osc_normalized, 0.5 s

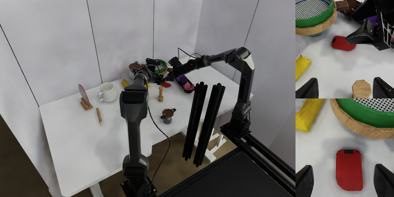R 457 -186 91, 69 23 -69, 36 -93 5, 60. L 386 -42 171, 44 -65 -62, -83 -55 -1, 54. Camera -393 497 848, 64 -40 -66, -53 -85 0

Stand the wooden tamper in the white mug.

[0.040, -0.036, -0.130, 0.015, 0.109, -0.009, -0.21, -0.083, -0.012, -0.135, 0.014, 0.026, -0.072, -0.06]
